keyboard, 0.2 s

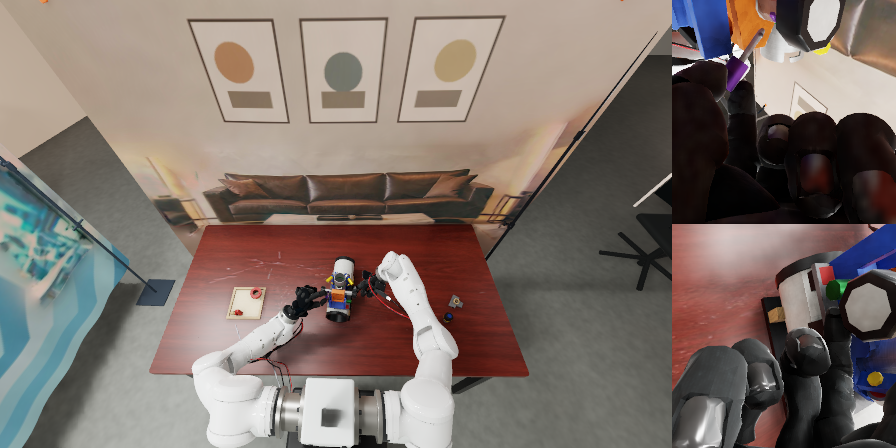R 60 1110 521, -84 2 -54, 0 -100 -5, 32, tips -56 -130 168, -27 -169 162, -30 -151 102, -14 -149 95, -2 -130 70. L -55 1067 491, 99 12 6, 5 -75 66, 8, tips -15 145 196, -5 152 183, -1 133 118, 2 131 100, 14 126 83. Camera 1282, -1 77 63, 100 2 0

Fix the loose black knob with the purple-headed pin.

R> x7 L> a1 f3 w4 e1 l1 x7
